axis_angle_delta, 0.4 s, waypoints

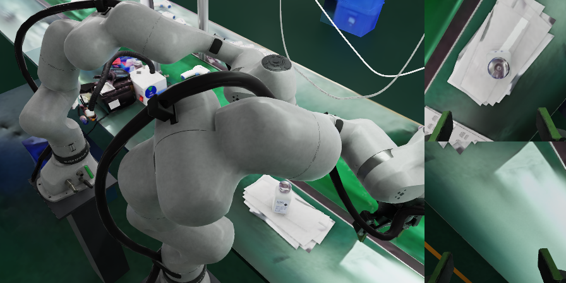R 358 -636 262, -1 0 -100, 80 -60 -1, 86. L 401 -308 260, 14 -13 -98, -81 -58 -4, 85. Camera -255 -660 1040, 50 50 -71, 71 -71 1

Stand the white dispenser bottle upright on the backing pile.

right position: 0.0 0.1 -0.1; rotation: -0.01 -0.30 0.95 0.8
left position: -1.1 1.1 0.1; rotation: 0.37 0.93 -0.04 1.8; gripper: 8.5
